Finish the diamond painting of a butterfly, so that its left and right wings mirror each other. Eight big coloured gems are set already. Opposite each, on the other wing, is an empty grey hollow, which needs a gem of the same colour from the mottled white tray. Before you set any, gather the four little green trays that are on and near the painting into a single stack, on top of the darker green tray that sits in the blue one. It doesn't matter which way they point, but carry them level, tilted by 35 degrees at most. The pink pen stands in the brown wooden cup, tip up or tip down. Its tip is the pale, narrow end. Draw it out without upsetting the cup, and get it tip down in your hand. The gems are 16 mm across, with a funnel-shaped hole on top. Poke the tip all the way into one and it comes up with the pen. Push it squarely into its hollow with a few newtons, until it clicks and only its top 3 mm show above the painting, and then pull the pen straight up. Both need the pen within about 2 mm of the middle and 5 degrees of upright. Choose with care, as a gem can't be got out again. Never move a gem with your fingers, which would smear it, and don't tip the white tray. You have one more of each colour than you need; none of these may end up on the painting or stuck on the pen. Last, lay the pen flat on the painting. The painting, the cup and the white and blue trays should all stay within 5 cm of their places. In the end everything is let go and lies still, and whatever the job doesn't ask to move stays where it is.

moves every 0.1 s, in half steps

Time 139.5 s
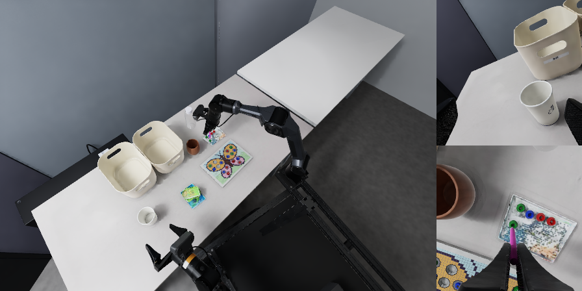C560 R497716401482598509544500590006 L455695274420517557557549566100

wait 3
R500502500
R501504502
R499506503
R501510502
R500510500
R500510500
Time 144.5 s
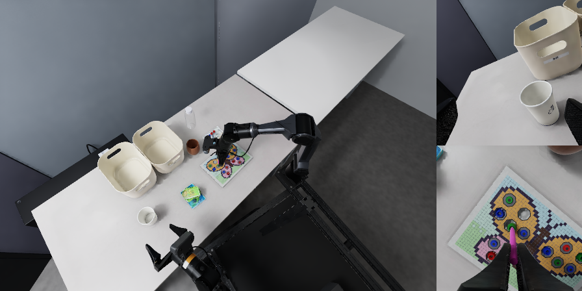C560 R509717362481598503514499599006 L455695274420517557557549566100

R497496493
R499496492
R499496492
R499494492
R499494492
R499494492
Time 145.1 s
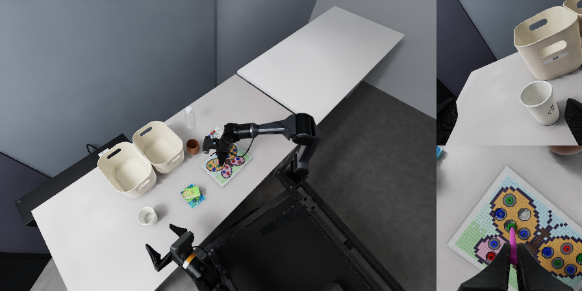C560 R509717361481598503514499599006 L455695274420517557557549566100

R498494494
R499494496
R499494496
R499494498
R499496498
hold
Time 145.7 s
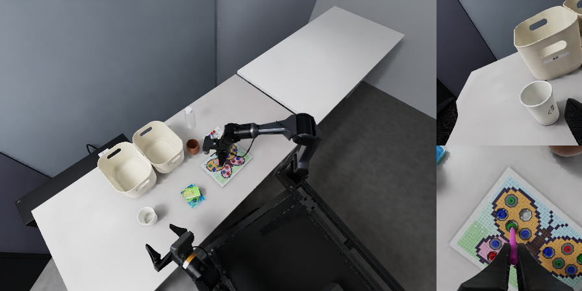C560 R508717361481598503513499599006 L455695274420517557557549566100

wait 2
R500502500
R502502499
R502504499
R500508500
R500508500
R500510500
R502510499
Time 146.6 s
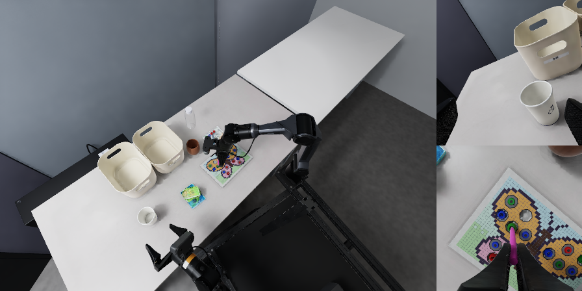C560 R508717361480598503513499599006 L455695274420517557557549566100

R502512499
R503512501
R500514500
R500516500
R503520501
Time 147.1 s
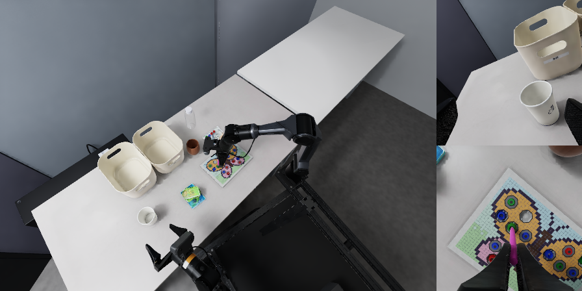C560 R508718361479598503513499599006 L455695274420517557557549566100

R506528500
R510534498
R508528499
R508522499
R506520500
